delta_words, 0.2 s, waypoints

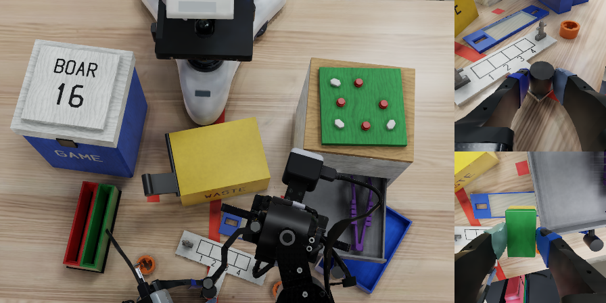R 80 782 164, 9 96 26, 95 0 -32, 28. L -30 880 80, 87 24 43, 44 0 -90, 23. Camera 903, 0 94 33, 100 0 0

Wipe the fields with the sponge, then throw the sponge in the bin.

R left 40 down 15 near 8 tipaway 1 ccw 7 close 28 L left 1 near 1 tipaway 0 close 23
